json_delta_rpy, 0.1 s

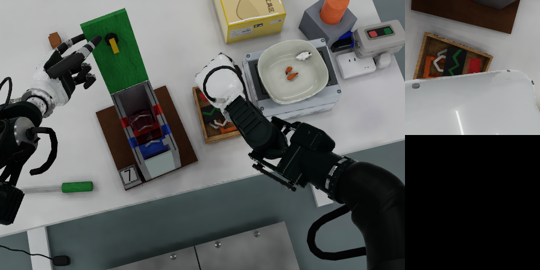R 547 -145 96, 15 16 -97, 92 33 20, 13, tips -26 127 158, -33 166 176, -33 125 126, -53 131 115, -72 137 105. L 620 71 298, 57 -81 14, 60 30 -74, 64, tips 28 104 194, 29 200 202, 39 130 153, 60 135 147, 81 139 140. Camera 155 -14 1118, 28 -7 -96, -25 -97 0

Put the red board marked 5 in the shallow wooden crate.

{"right": {"position": {"x": 0.5, "y": -0.3, "z": -6.7}, "grip": 0.00}, "left": {"position": {"x": 0.0, "y": 0.3, "z": -0.5}, "grip": 0.65}}
